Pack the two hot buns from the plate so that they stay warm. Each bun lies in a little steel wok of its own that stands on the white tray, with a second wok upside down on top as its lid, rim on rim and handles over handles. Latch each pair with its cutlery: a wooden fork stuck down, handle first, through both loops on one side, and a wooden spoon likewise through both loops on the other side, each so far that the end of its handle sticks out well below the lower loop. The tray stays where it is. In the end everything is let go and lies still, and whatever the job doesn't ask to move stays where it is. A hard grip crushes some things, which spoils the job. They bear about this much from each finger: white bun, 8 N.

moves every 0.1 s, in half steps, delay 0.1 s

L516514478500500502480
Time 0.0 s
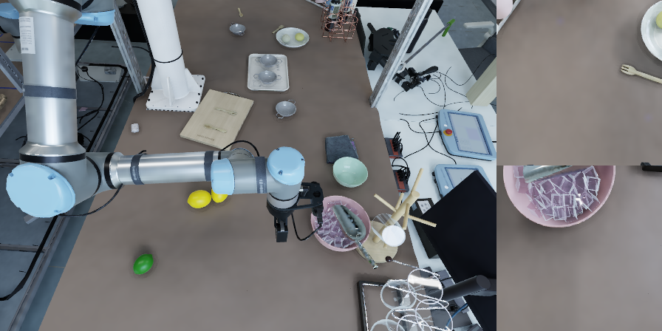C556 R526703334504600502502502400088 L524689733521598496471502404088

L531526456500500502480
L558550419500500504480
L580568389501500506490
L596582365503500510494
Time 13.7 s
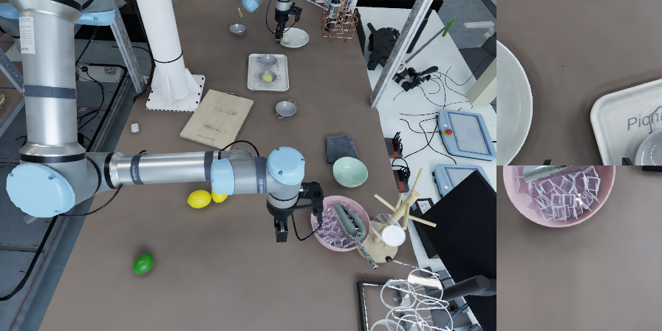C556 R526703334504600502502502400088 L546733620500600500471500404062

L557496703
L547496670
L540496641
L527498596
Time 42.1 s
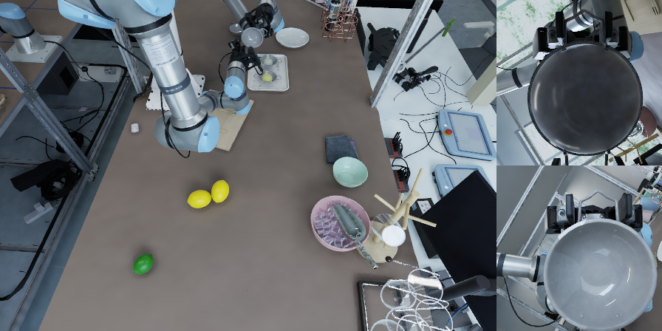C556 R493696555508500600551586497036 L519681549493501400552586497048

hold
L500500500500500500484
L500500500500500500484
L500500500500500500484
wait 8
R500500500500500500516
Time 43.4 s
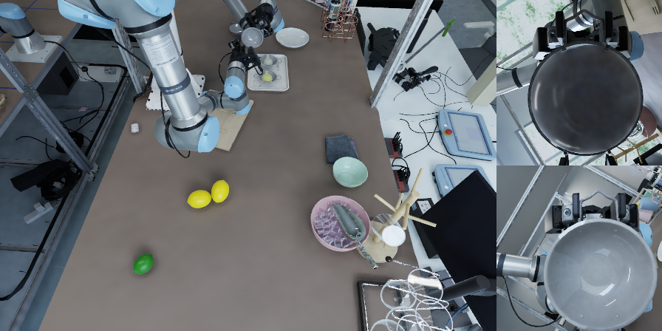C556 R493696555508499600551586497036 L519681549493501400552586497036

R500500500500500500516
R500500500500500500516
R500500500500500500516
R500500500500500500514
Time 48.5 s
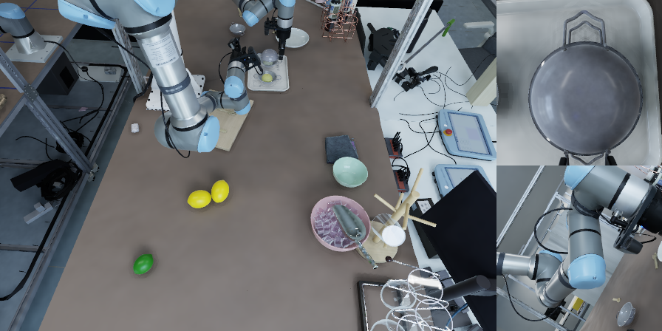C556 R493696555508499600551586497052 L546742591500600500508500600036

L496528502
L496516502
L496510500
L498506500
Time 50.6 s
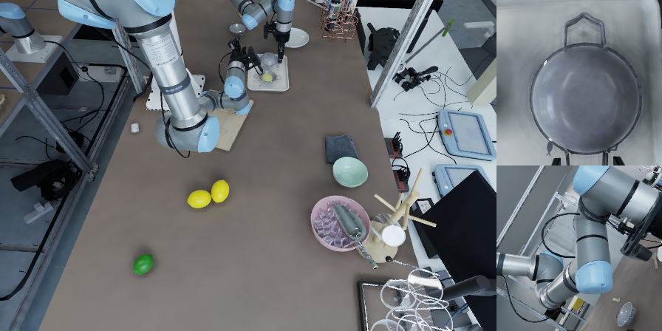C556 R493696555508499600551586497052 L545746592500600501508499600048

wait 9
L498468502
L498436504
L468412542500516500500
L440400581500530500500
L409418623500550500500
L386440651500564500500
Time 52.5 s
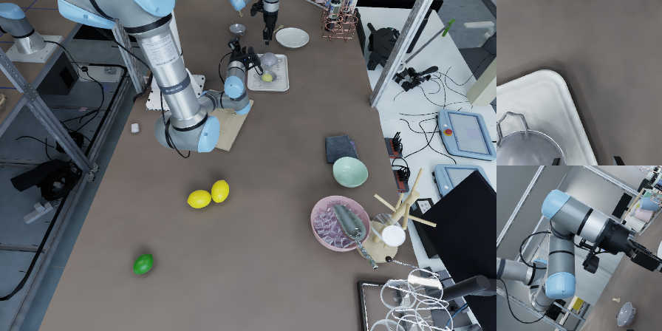C556 R493696555508499600551586497052 L529733612500600501538499593048

L355496681498596500500
L355498683500594500500
L364498672500582500500
L373498661500572500500
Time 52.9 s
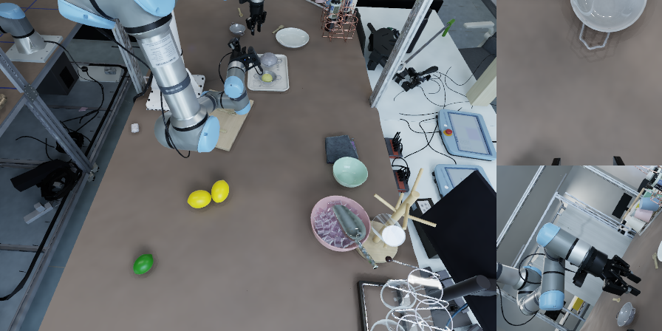C556 R493696555508499600551586497052 L510733637500600500574500567048

L394496634500554500500
L414496610500540500500
L442496575500526500500
L463496546500516500500
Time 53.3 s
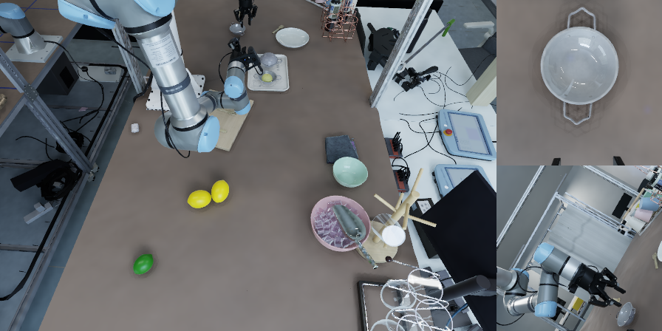C556 R493696555508499600551586497052 L497733655500600500588500547048

L481498524500508500500
L489498511
L494498505
hold
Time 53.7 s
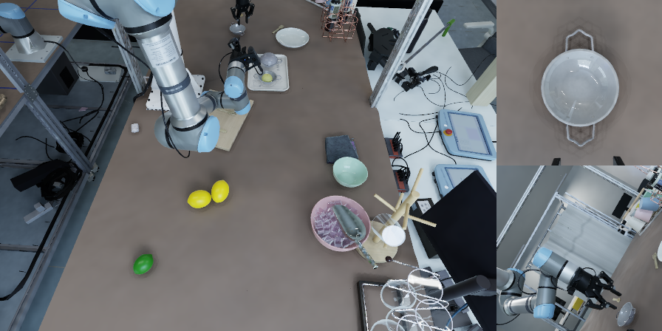C556 R493696555508499600551586497052 L493733659500600501591500542048

hold
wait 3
L496526502
L493550507
L491582507
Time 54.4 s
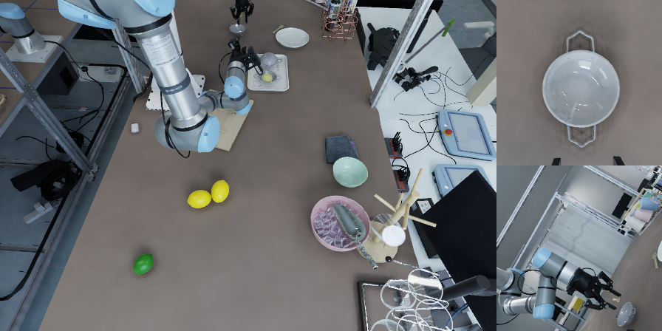C556 R493696555508499600551586497052 L493733659500600500591500542048

L491606507500502500500
L494602505
L496594502
L498566500
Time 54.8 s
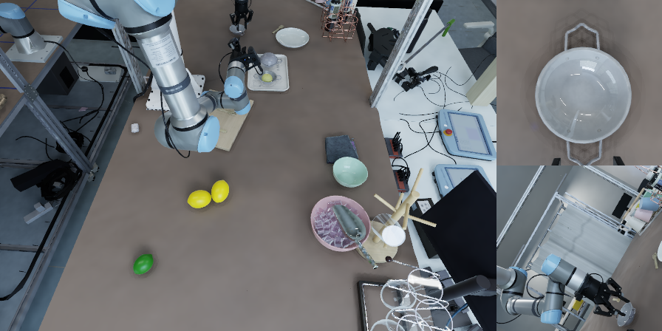C556 R493696555508499600551586497052 L492744660500600500591500542048

L498542500
L500524500
L500512500
L500508500
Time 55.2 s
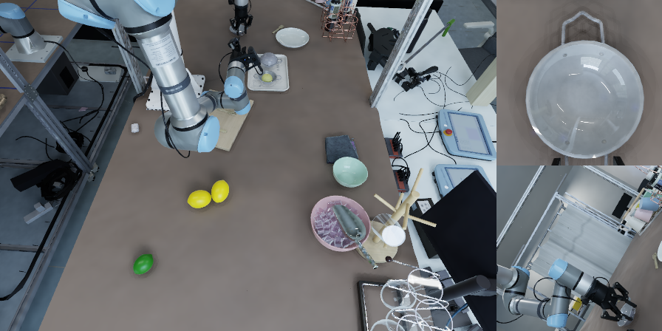C556 R493696555508499600551586497052 L491750660500600500591500541048

L500504500
hold
hold
hold
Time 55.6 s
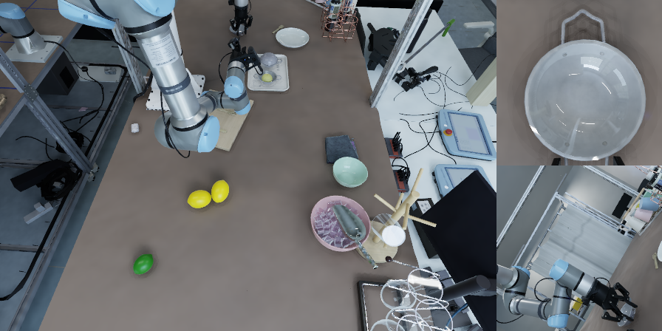C556 R493696555508499600551586497052 L491750660500600500591500541048

hold
L502500500500500500472
L500500500500500500472
L500500500500500500472
hold
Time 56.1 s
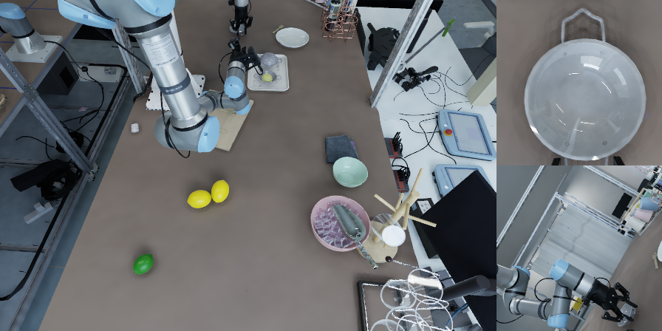C556 R493696555508499600551586497052 L491751660500600500591500541042

L500500500500500500484
L500500500500500500484
L500500500500500500484
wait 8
L502466498
L502434498498500498490
L514394462482494484490
L524364429466490467490
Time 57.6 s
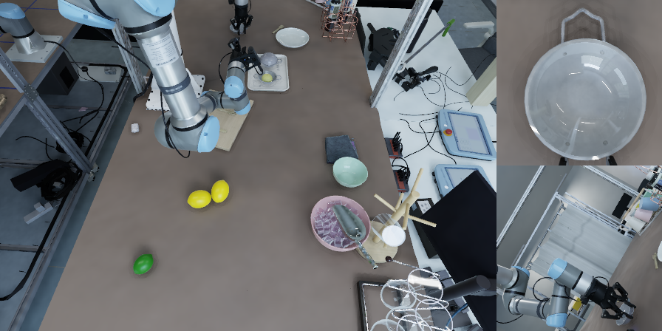C556 R493696555508499600551586497052 L492749660500600500591500541036

L538356385445482454490
L550354352427478444490
L555360327410476446490
L558364313396474451490
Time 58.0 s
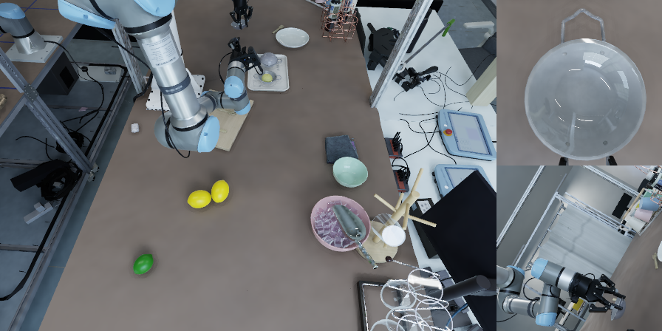C556 R493696555508499600551586497052 L496732648518597481588493547036

L559368306386476466490
L559372304381480481490
L557374303378488503490
L557376303380496521490
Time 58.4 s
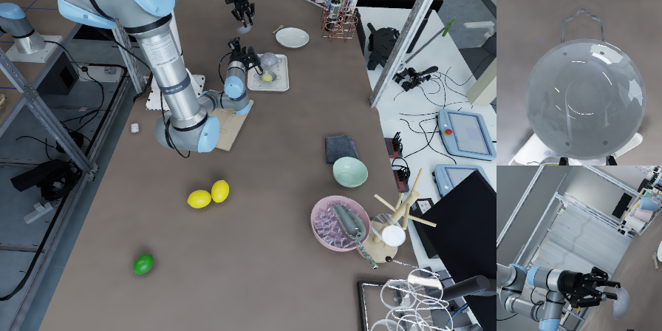C556 R493696555508499600551586497052 L503718627536578449582499557036

L557376305384506541490
L555376305390518556490
L555378307397528570490
L555378307406536577490
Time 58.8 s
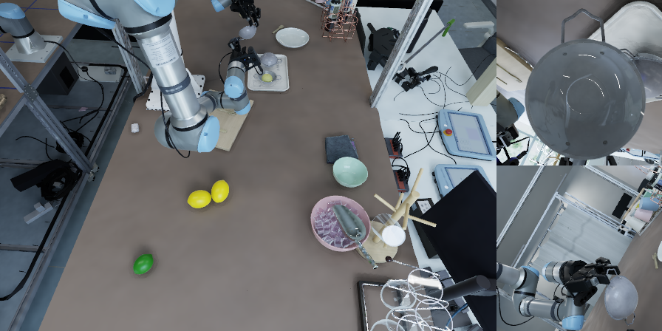C556 R493696555508499600551586497052 L510704603531547417579535550036

L553386319420540575490
L550392332433542570490
L541410361450536556490
L533424384463530544490
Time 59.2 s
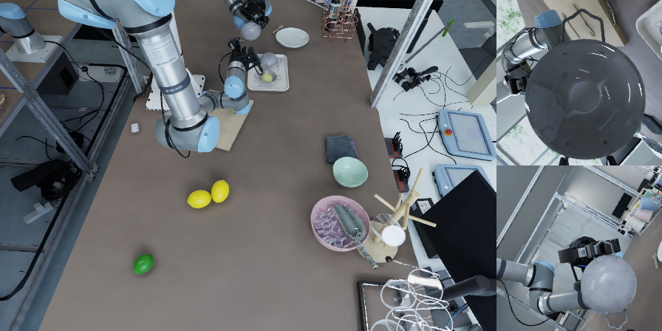C556 R493696555508499600551586497052 L517689577505514401565575514036

L522448421477520529490
L515468452486512518490
L507482475493508509490
L505492489496504504490
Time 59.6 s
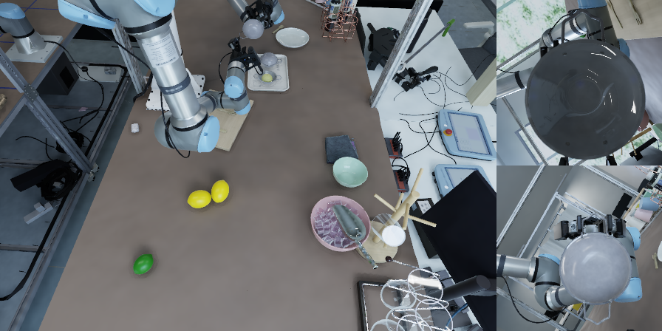C556 R493696555508499600551586497052 L520681566494502400554584498036

L502496496
hold
hold
hold
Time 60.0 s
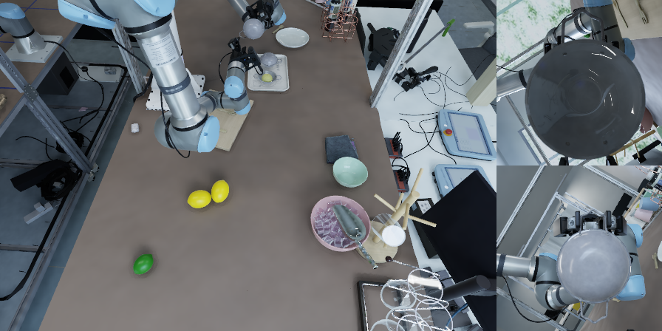C556 R493696555508499600551586497052 L520681565493500400552585497036

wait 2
R501500524
R503498546
R506498574498500502500
R507498596
R506500592
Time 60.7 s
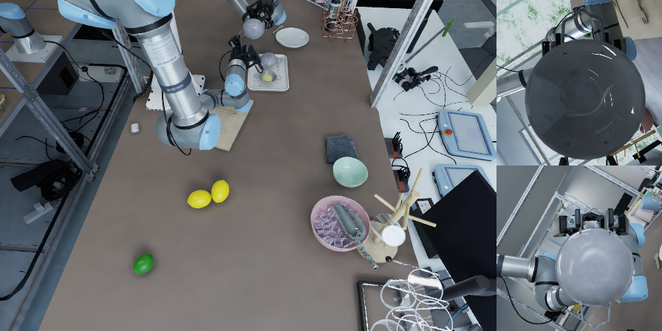C556 R494696559508500600551586497052 L520681565493500400552585497036

R505500584
R503500560
R502500538
R500500522
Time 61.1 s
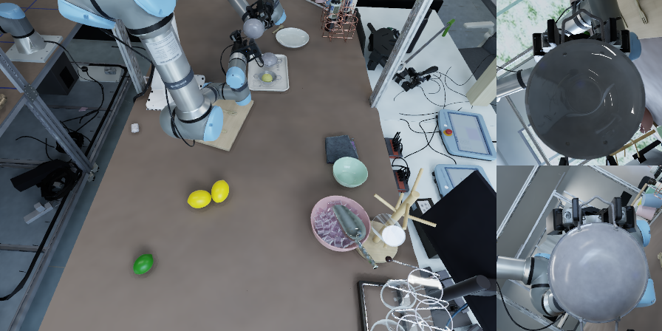C556 R495696569507500600550587496052 L520681565493501400552585497036

R499502510
R499502506
hold
hold
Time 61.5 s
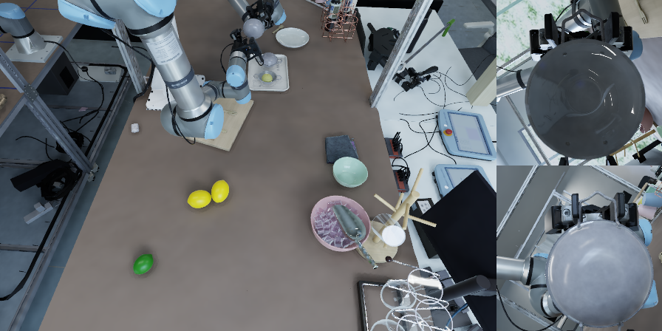C556 R495696571508500600550587496052 L520681565493501400552585497036

hold
hold
hold
R502500498500500500468
R502500498500500500468
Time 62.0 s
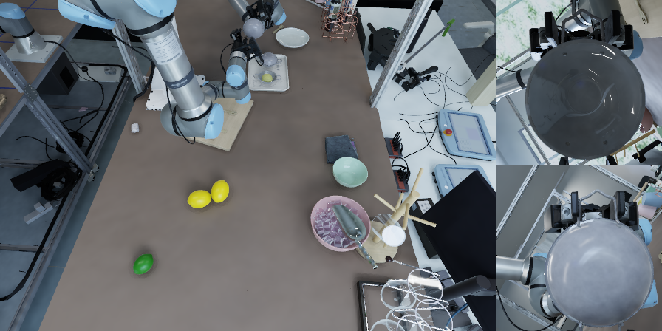C556 R495696572508500600550587496052 L520681565493500400552585497036

R502500498500500500468
hold
R500500498500500500478
R500500498500500500484
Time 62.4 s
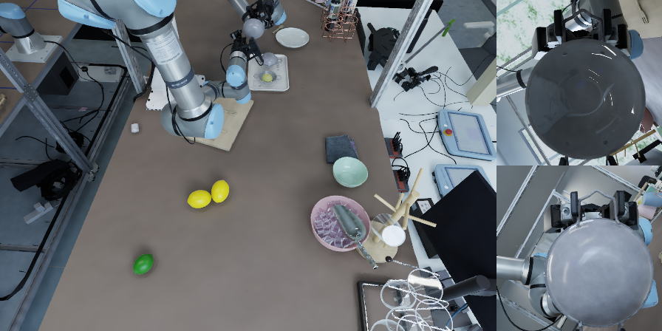C556 R495696572508500600550587496036 L520681565493500400552585496036

R500500498500500500484
R502500498500500500484
R502500500
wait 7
L500500500500500500516
L500500500500500500516
L500500500500500500516
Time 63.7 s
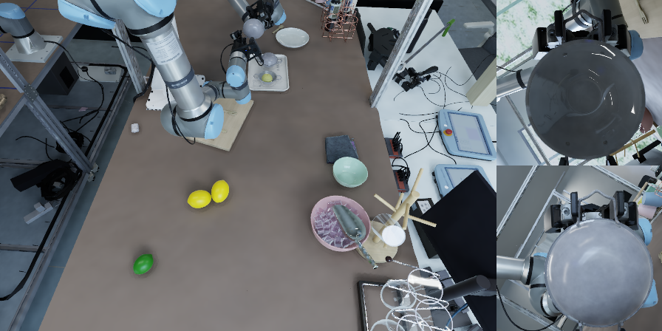C556 R495696571507500600550587496036 L520681565493501400552585497036

L500500500500500500516
L500500500500500500510
hold
hold
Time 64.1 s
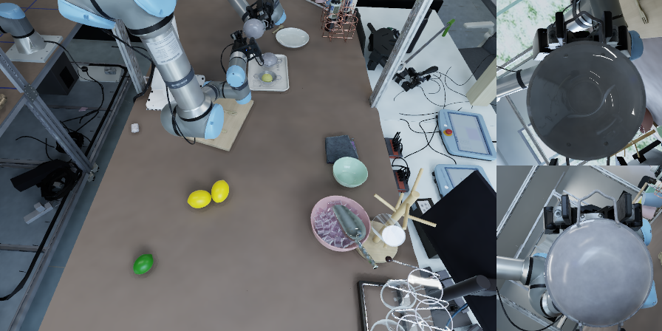C556 R495696571507500600550587496036 L520681565493501400552585497052

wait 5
R497502470496500502490 L502502534502498498500
R496506442492500503490 L501504568506498495500
R507530419464502516490 L495520619520490482500
R520554403437504527490 L489534658533484470500
R532572408414508538490 L480554685552480456480
R537584413398512543490 L472568702563476447480
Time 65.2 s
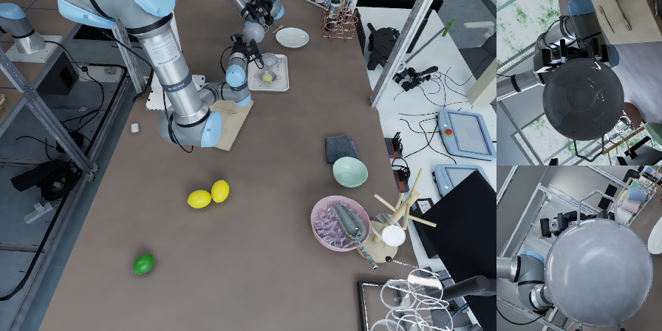C556 R495699564508513599545588485036 L520683577496508400557582504052

R538586423392516544490 L465576711576478439480
R537584430388520544490 L461582716586478436490
R537582434388524542490 L458584718597482435493
R535582436388528539490 L458586720606486438500
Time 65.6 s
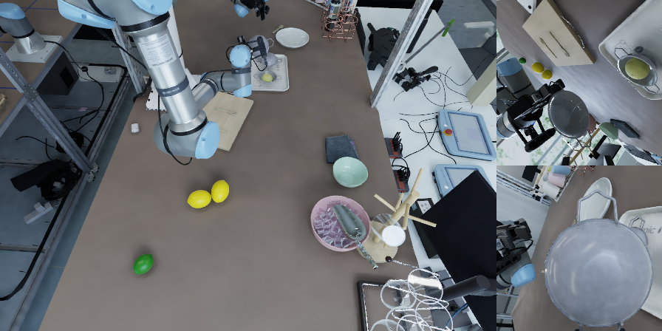C556 R500710556507555583528579445036 L516693602512536407573560532032

R537582438383532535490 L456588720615494445500
R539584437381536533490 L454588722619498451500
R541584437384536527490 L454588724625506462500
R541582437390536522490 L452586725628510474500
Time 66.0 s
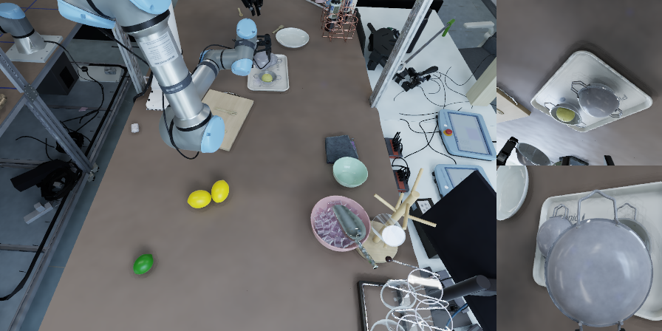C556 R504721550504587549510549413036 L512704628529568433581521555032

R540574441407532516490 L452584727631516488500
R533566448425526512490 L450584727631520502500
R520546464449518508490 L448582727631522516500
R513528476468510503490 L447580727628524528500
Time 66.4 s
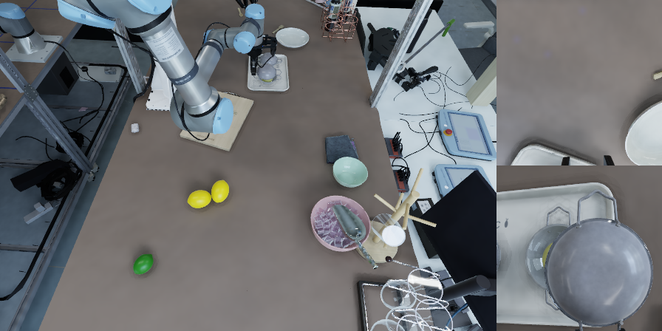C556 R509730543501599510494510401036 L506715655533591475584484552032

R507516487482506502490 L447578727621522543500
R503508494492502501490 L447576727616520552500
R502504496 L446574723607516561500
L446572719600514565500
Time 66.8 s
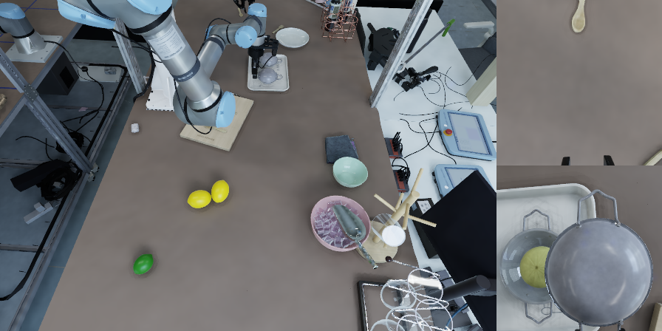C556 R511733541500600500491500400036 L500725683518596523591475533032

L448570707587510563500
L453564694575506560500
L461554661558504550500
L468544634545502541500
